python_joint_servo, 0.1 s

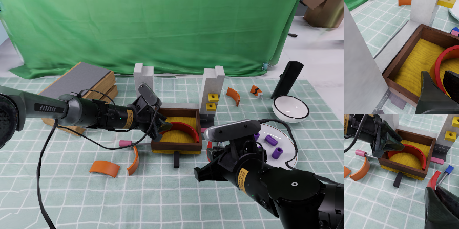R joints 58 80 -35 -83 25 106, 260 -71 135, 73 26 -63, 33 -94 -1, 7. L joints -19 115 -61 82 -35 -51, 412 39 55, 41 -71 -58, -87 -50 0, 25. Camera 12 29 517, 69 -2 -73, 1 -100 3
right.servo_j([1.012, 1.392, -0.606, -1.456, 0.439, 1.842])
right.gripper.move(0.007)
left.servo_j([-0.330, 2.015, -1.061, 1.427, -0.608, -0.892])
left.gripper.move(0.025)

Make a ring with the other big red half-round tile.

right.gripper.move(0.000)
left.servo_j([-0.353, 2.035, -1.080, 1.391, -0.595, -0.882])
